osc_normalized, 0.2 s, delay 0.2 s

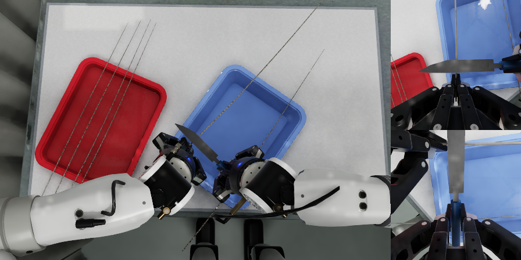R 310 54 148, 16 28 -95, 75 -66 -7, 15. L 353 139 157, 39 -13 -91, -68 -70 -19, 4. Camera 290 113 837, 15 1 -99, 2 -100 -1

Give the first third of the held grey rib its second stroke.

[-0.023, 0.018, -0.006, 0.000, 0.000, 0.000, 1.00, -0.004, 0.004, -0.004, 0.000, 0.000, 0.000, 0.96]
